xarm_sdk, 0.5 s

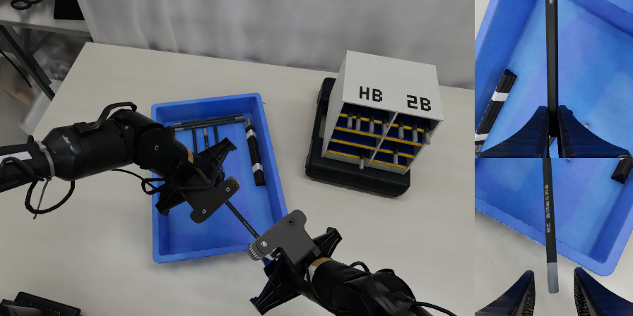R 208 -78 114, 31 41 -86, 81 -59 0, 29. L 300 56 118, 20 -32 -93, -76 55 -35, 7. Camera 82 -42 654, 47 12 -87, 24 -97 0
right.set_servo_cartesian([208.1, -77.8, 114.5, 179.9, -31.0, 53.7])
right.set_gripper_position(246)
left.set_servo_cartesian([300.2, 56.0, 118.0, -159.2, -7.9, -129.0])
left.set_gripper_position(61)

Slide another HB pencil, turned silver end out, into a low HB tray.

right.set_servo_cartesian([207.5, -77.6, 109.7, 179.9, -30.6, 54.3])
right.set_gripper_position(0)
left.set_servo_cartesian([300.0, 56.1, 117.9, -159.2, -7.9, -129.0])
left.set_gripper_position(0)
